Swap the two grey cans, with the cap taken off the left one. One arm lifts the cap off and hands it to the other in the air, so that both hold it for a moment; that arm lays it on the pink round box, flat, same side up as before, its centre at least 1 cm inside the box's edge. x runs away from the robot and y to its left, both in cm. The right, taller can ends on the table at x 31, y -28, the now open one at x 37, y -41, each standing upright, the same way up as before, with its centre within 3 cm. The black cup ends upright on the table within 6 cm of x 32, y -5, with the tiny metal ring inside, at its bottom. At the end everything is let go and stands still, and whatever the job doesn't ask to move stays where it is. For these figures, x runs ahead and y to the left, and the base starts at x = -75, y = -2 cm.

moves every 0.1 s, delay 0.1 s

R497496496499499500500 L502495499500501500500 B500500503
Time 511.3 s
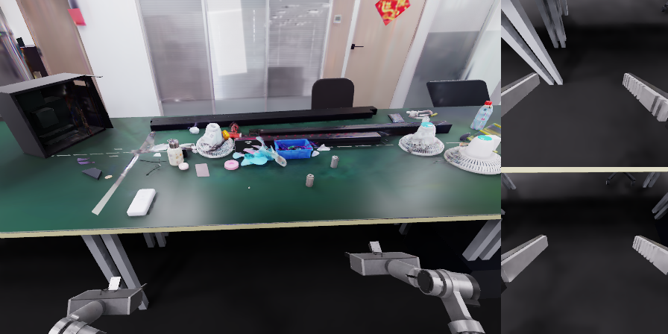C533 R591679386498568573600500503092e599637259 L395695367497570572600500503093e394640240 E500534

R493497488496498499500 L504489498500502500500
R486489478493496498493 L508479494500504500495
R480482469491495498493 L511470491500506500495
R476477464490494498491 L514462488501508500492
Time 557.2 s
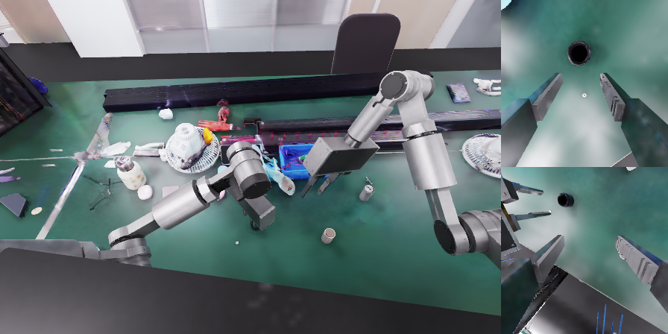C552 R539638330468594488587534535055e588600286 L498666326506600504562500421041e439615290 E508552

hold
hold
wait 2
L491516492499500502500e490507496
L472546473497500505500e471521487
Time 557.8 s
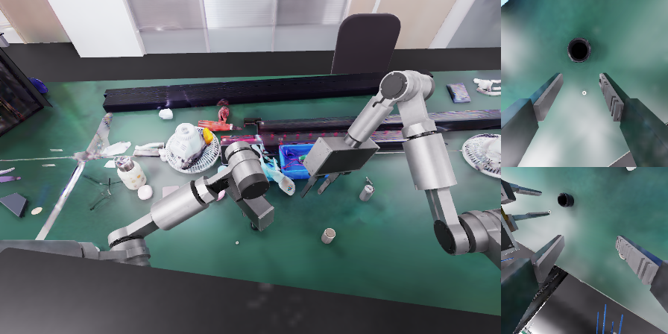C552 R539638330468594488587534535055e588600286 L497667325506600504562500421040e437616289 E508552

L466552466496500505500e466524484
L481527480497500503500e482512490
L496505496
hold
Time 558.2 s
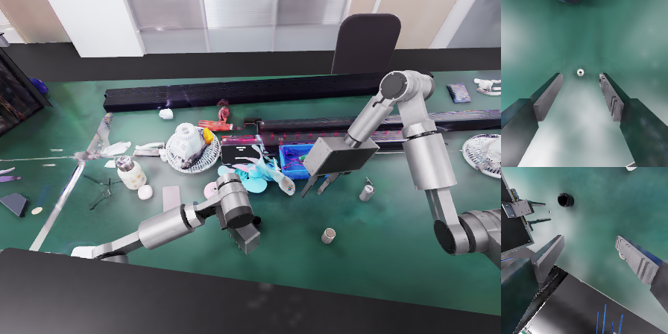C552 R539638330468594488587534535055e588600286 L488682315500600499562500422040e428623285 E508552

hold
hold
L499501500500500500491
L499503500500500500491
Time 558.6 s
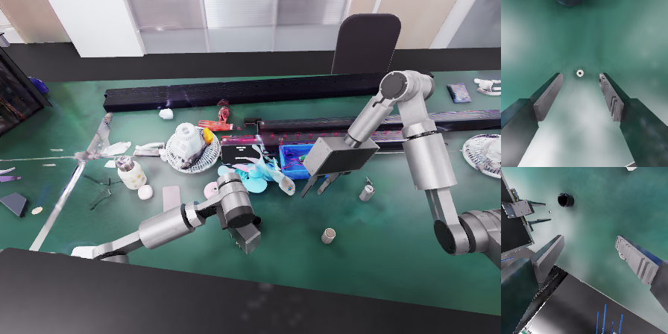C552 R539638330468594488587534535055e588600286 L488682315500600500562500421038e429623285 E508552

L499503500500500500495
L499502501e505504489
L499502501500501500495e507504487
L501503499
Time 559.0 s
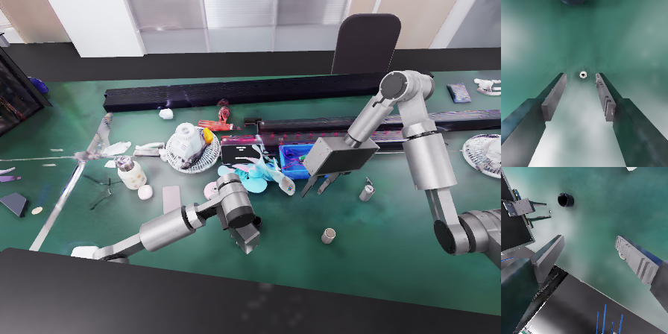C552 R539638330468594488587534535055e588600286 L487683316500600500562500421031e429624283 E508552

L500503499
L500502500
L500502500
L500503500e505503490
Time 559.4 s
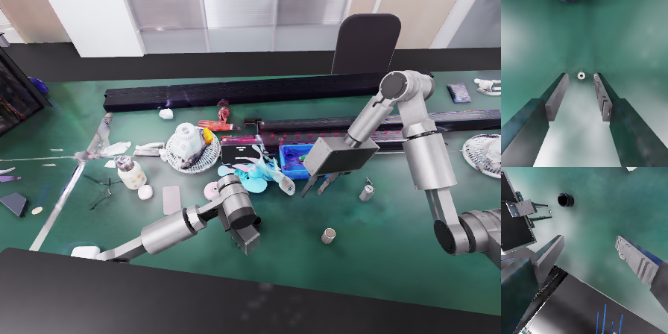C552 R539638330468594488587534535055e588600286 L488684316500600500561500421028e430624281 E508552

Le506503489
L501501499
L500502500
L500503500
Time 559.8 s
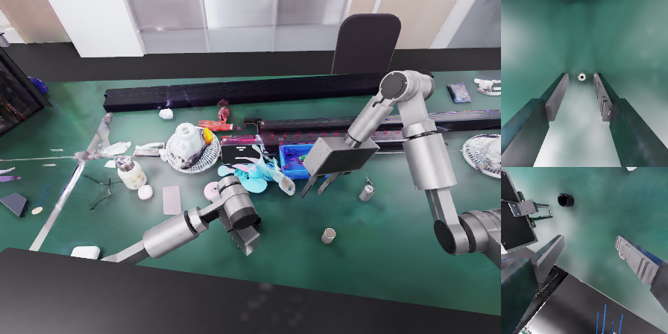C552 R539638330468594488587534535055e588600286 L488685316500600500561500421028e432625279 E508552

L500502500
L500502500
L500502500e504502493
hold
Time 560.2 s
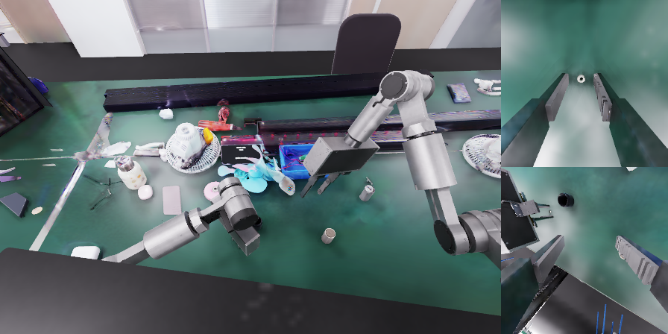C552 R539638330468594488587534535055e588600286 L488686316500600500561500421028e432625278 E508552

L500500500
L500499500
L500498500
L499497500
L499498500
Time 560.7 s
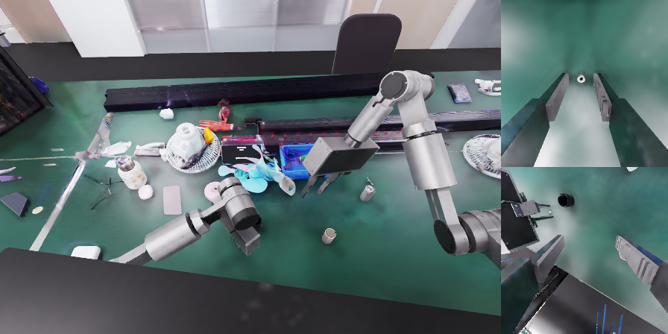C552 R539638330468594488587534535055e588600286 L488686316500600500561500421028e433625277 E508552

hold
hold
hold
L500499500500500500472
L500499500500500500472
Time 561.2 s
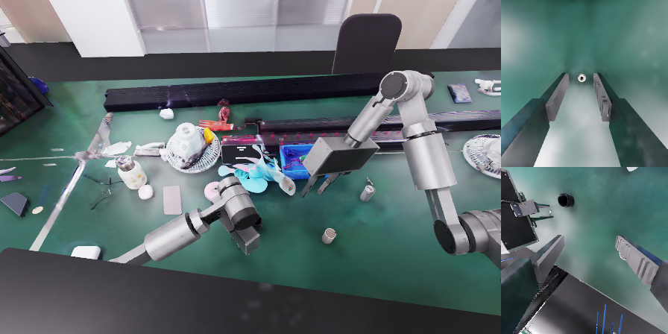C552 R539638330468594488587534535055e588600286 L488686316500600500561500421023e433625277 E508552

L500500500500500500482
L500500500500500500494
L500499500500500500494
L500499500500500500494
L500494500
L500489500
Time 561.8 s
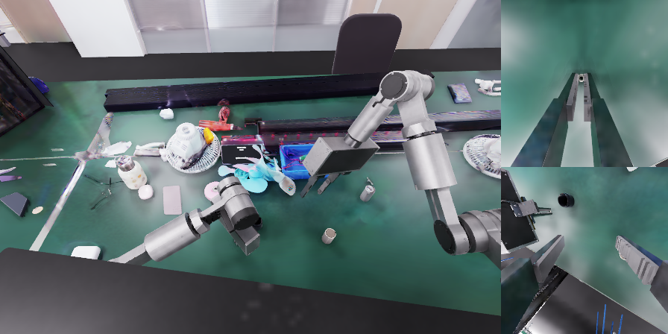C552 R539638330468594488587534535055e588600286 L488686316500600500561500421007e433625277 E508552

L506479505
L511471510
L514474514
L514481514
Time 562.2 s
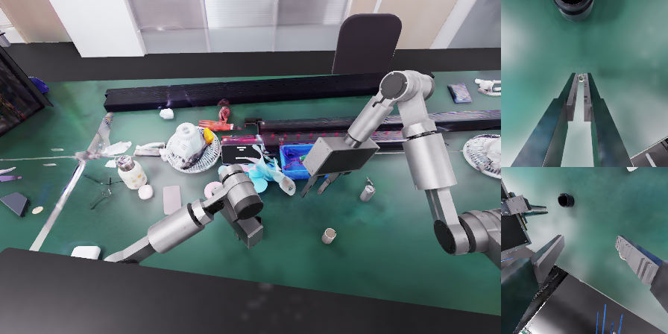C552 R539638330468594488587534535055e588600286 L490677318500600500561500421007e436622280 E508552

L508490509
L503496503
hold
hold
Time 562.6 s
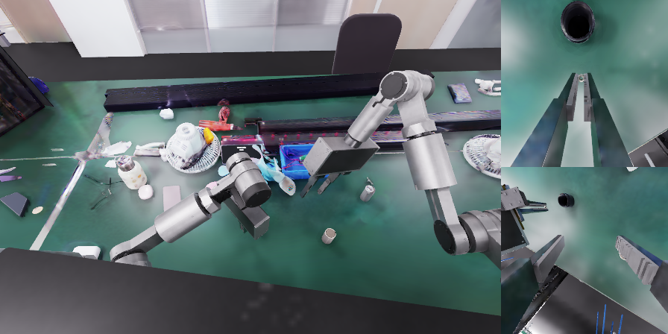C552 R539638330468594488587534535055e588600286 L493674321500600500561500421007e440618284 E508552

hold
L505499503e500496506
L516497509501502499494e500486520
L523495516501503499494e499475535
L521496521e499467541
L513495522500498500494e499466537
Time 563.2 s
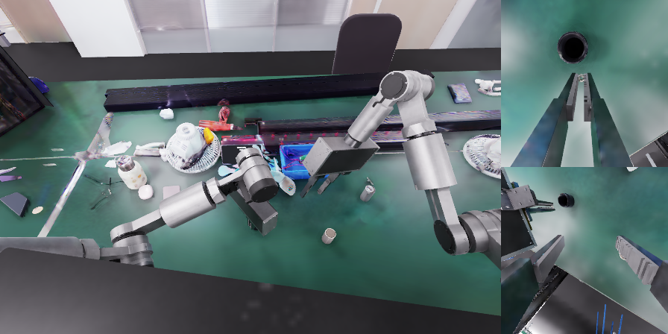C552 R539638330468594488587534535055e588600286 L500673325501600500559499420007e440612292 E508552

L506496517500497501494e499476524
L501497508e501488510
L501498501
hold
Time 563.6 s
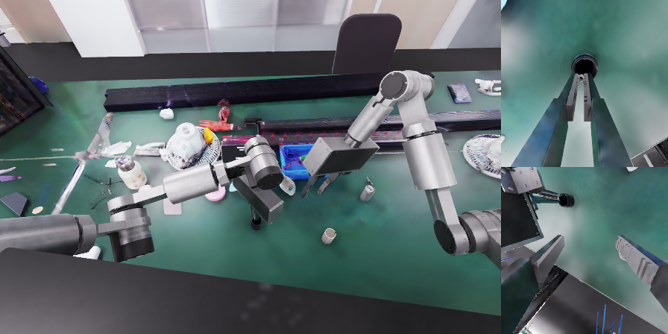C552 R539638330468594488587534535055e588600286 L502672331500600500561500421007e440604301 E508552

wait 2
L501503500
L503507500
L503508500
L503508499e508509486
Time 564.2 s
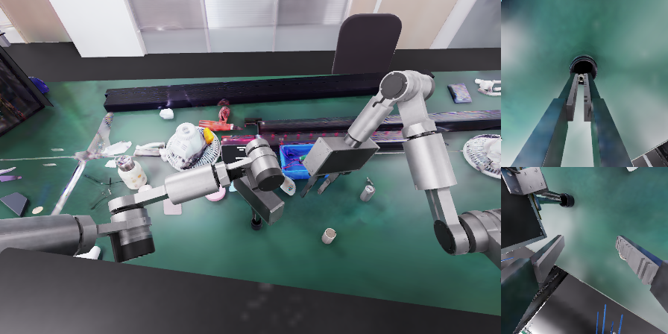C552 R539638330468594488587534535055e588600286 L503674331500600500562500421007e441604301 E508552

L502505499e509510484
L501504498
L500502500500500499514
L500500500500500500509
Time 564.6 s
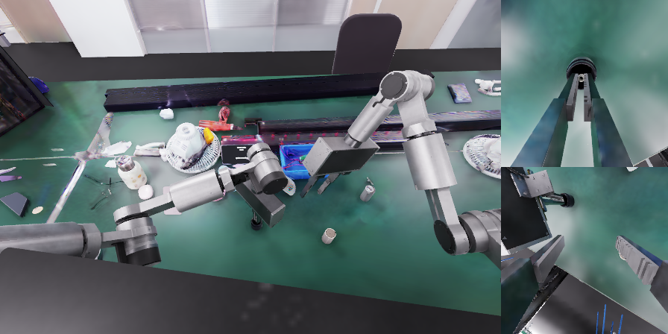C552 R539638330468594488587534535055e588600286 L504676330500600500561500421009e443606297 E508552

hold
hold
hold
hold
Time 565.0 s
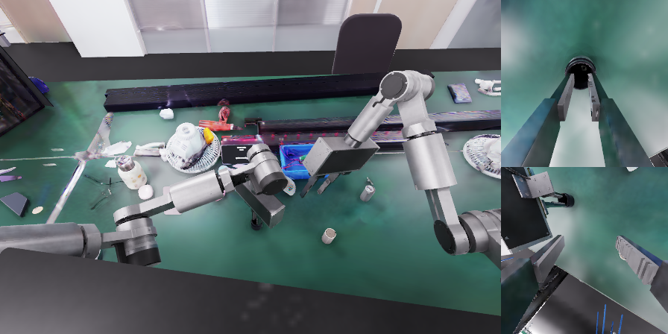C552 R539638330468594488587534535055e588600286 L503677330500600500561500421016e443606297 E508552

hold
L500494500
L500488500
L498477499500500500508e504500497
L497468498500500500508e504499497
L495469495500500499522
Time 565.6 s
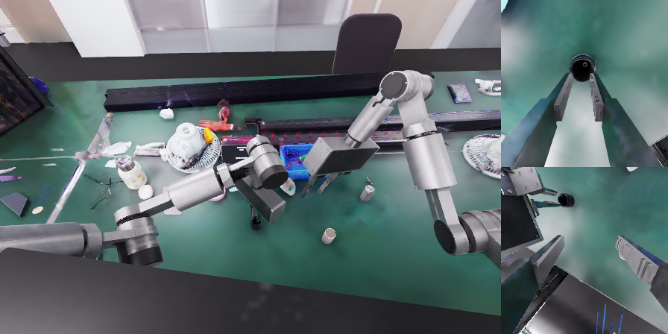C552 R539638330468594488587534535055e588600286 L503670330500600500561500421021e444606297 E508552

L493473494500500500519
L492476494500500500528
L492478495500500500519
L494483496500500500519
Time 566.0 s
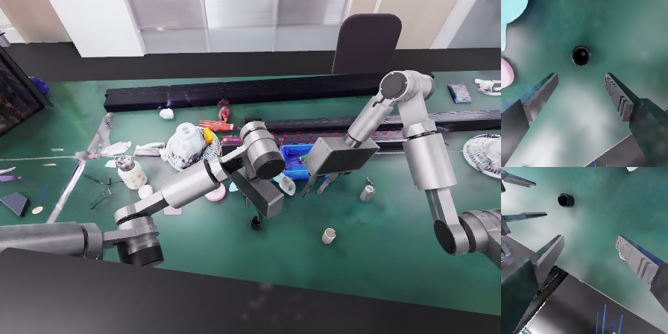C552 R539638330468594488587534535055e588600286 L500658328500600500561500421055e444606297 E508552

L495487496500500500510
L497493498
L499498500
hold
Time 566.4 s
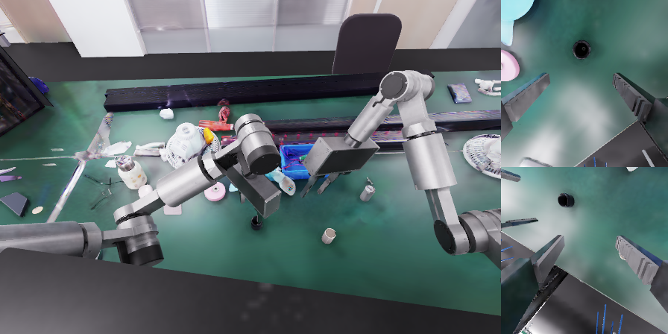C552 R539638330468594488587534535055e588600285 L499654326501600500561500421069e443606297 E508552

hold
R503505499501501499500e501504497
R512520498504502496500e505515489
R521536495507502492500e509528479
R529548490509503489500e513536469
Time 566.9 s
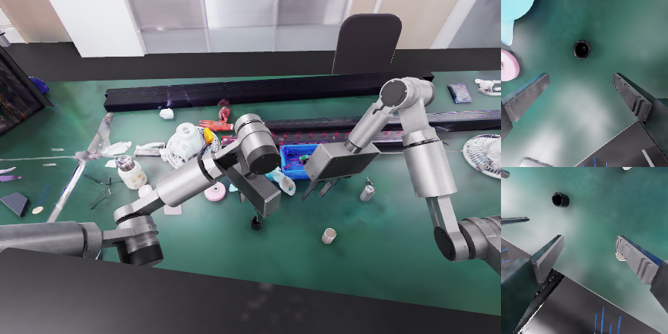C552 R542643330472596492589529536055e590605282 L499654327500600500561500421069e443606297 E508552

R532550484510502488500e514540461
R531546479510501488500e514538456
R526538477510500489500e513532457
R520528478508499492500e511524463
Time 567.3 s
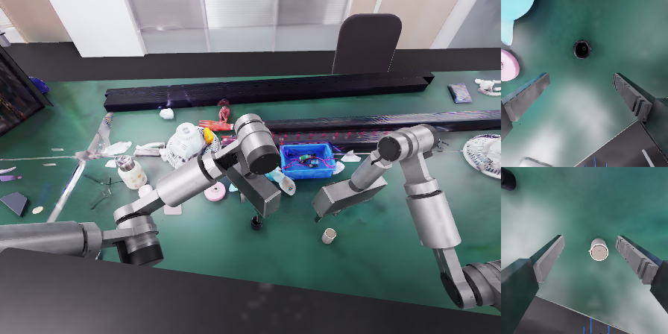C552 R554662323489599508593508536055e595619267 L499654327500600500561500421069e443606297 E508552

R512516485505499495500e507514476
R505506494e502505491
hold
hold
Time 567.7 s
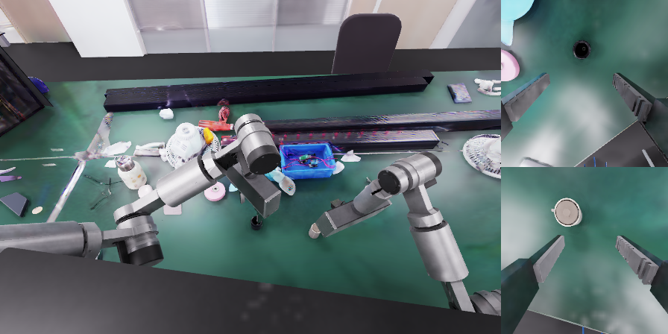C552 R558669318495599513593500537055e597625258 L499654327500600500561500421069e443606297 E508552

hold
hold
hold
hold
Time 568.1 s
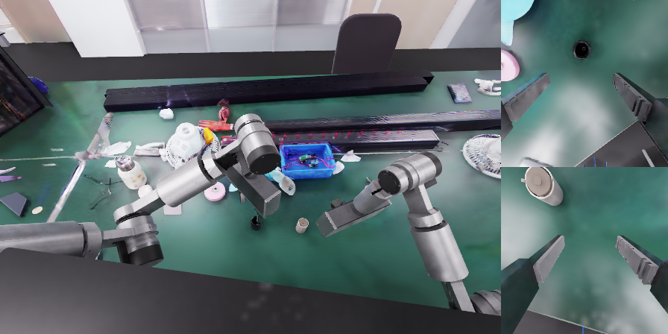C552 R558669318495599513593500537055e597625258 L499654327500600500561500421069e443606297 E508552

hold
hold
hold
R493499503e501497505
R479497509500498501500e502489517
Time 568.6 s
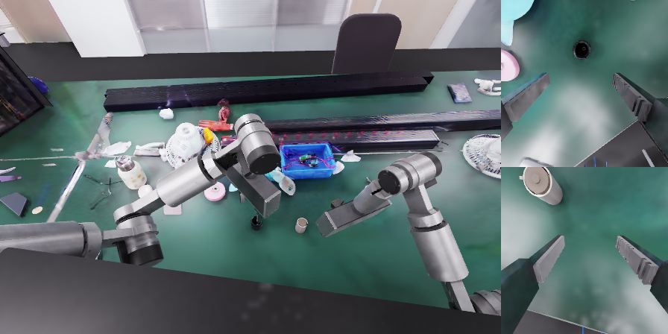C552 R558669318495599514593499537055e598624259 L499654327500600500561500421069e443606297 E508552

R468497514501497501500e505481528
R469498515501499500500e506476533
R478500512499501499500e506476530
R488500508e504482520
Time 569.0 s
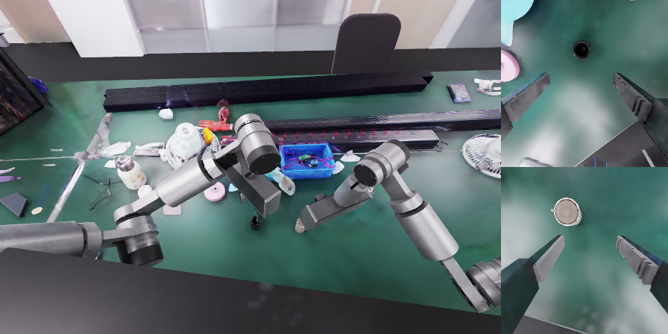C552 R547669323495599514592500538055e599618269 L499654327500600500561500421069e443606297 E508552

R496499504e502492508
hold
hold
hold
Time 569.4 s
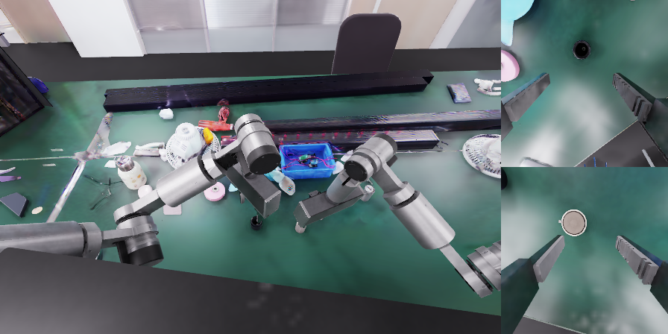C552 R545669325495599513592499538055e599614273 L499654327500600500561500421069e443606297 E508552

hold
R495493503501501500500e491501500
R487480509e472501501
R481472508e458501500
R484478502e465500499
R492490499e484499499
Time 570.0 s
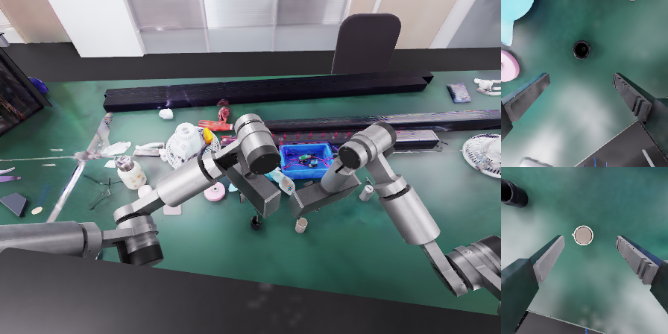C552 R538659328494599515593500538055e589614274 L499654327500600500561500421069e443606297 E508552

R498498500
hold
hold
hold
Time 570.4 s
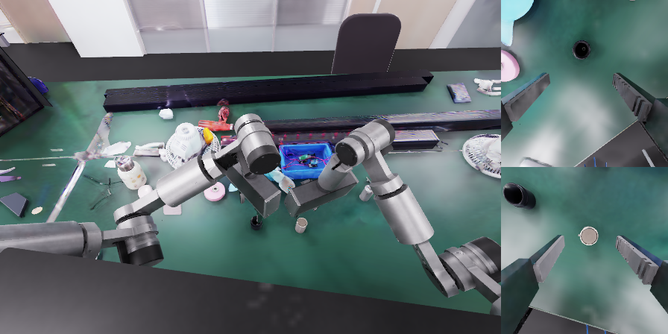C552 R538659328495599514593499537055e586615273 L499654327500600500561500421069e443606297 E508552

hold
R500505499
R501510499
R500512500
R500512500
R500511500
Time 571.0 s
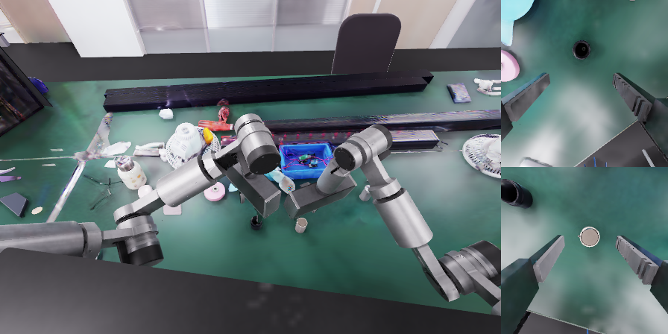C552 R538663327495599514593500537055e586616272 L499654327500600500561500421069e443606297 E508552

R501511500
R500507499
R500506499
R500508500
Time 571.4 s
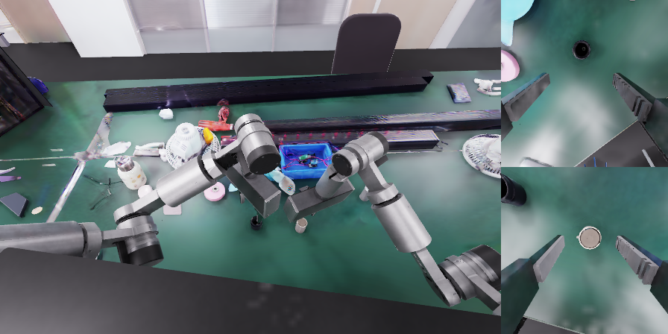C552 R538667327495599514593500537055e587617270 L499654327500600500561500421069e443606297 E508552

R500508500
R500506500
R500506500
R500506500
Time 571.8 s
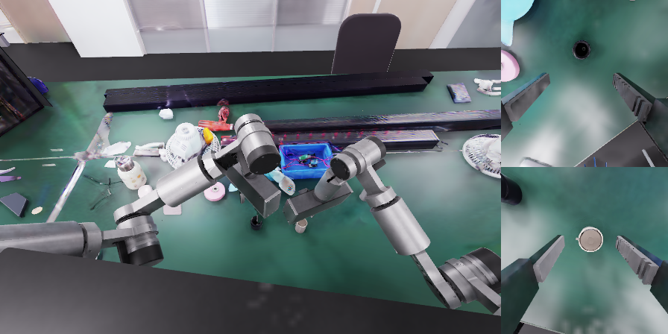C552 R538670327495599514593500537055e587618269 L499654327500600500561500421069e443606297 E508552

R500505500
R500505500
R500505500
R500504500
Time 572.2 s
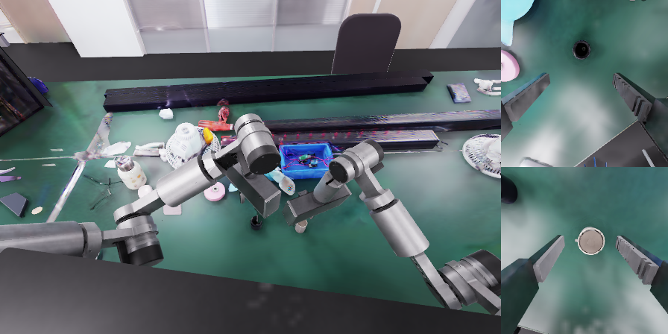C552 R538672327495599514593500537055e587619268 L499654327500600500561500421069e443606297 E508552

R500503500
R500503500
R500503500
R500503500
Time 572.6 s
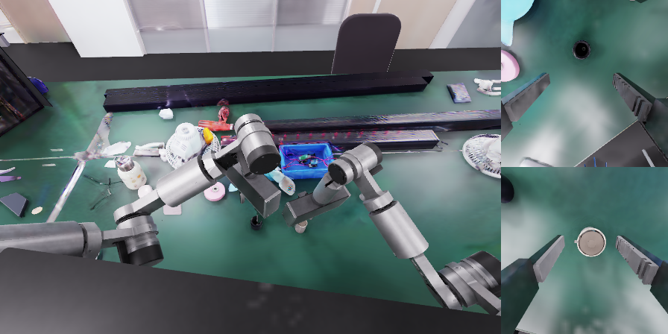C552 R538674327495599514593500537055e587619268 L499654327500600500561500421069e443606297 E508552

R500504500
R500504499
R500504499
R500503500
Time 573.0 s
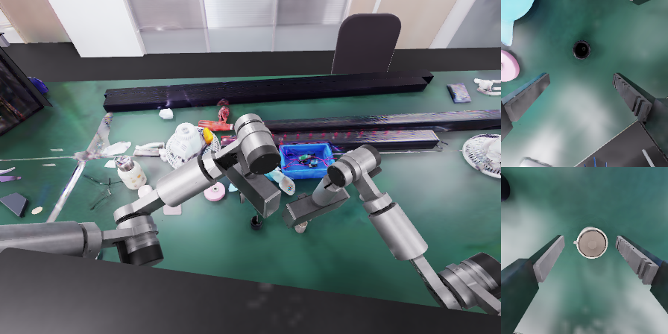C552 R538676327495599514593500537055e587620267 L499654327500600500561500421069e443606297 E508552

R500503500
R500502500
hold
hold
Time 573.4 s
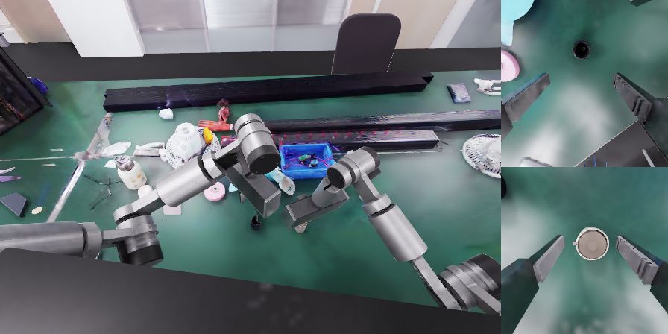C552 R538677327495599514593500537055e587620267 L499654327500600500561500421069e443606297 E508552

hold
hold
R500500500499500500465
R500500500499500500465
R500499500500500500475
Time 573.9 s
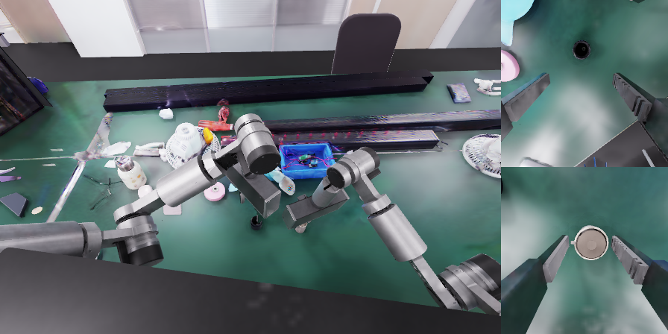C552 R539678327495599513593500537039e587620267 L499654327500600500561500421069e443606297 E508552

R500500500500500500488
R500500500500500500490
R500499500500500500490
R500499500500500500490
R500496500
R500491500
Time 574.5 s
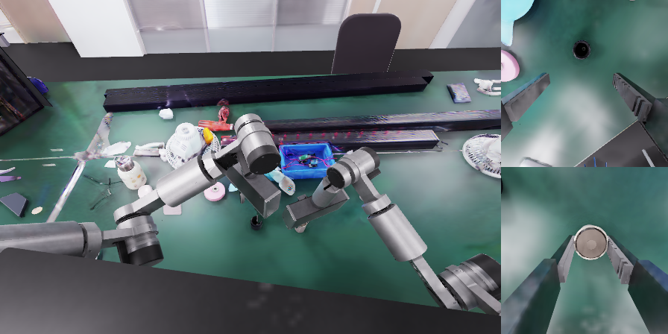C552 R539677327495599513593500537031e587620267 L499654327500600500561500421069e443606297 E508552

R500487500
R500484501
R500490501
R500496500
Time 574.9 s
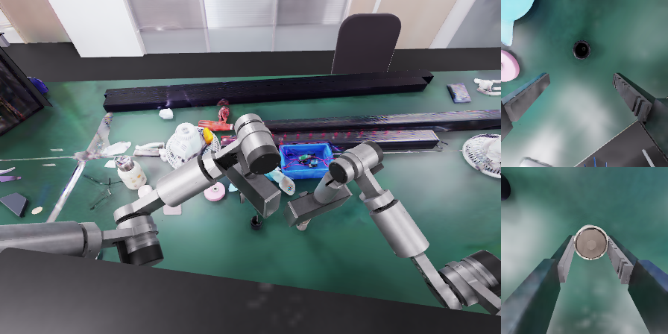C552 R539673327496599514593499537031e587619268 L499654327500600500561500421069e443606297 E508552

hold
hold
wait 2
R507500503e503500500
R525501510e511501498
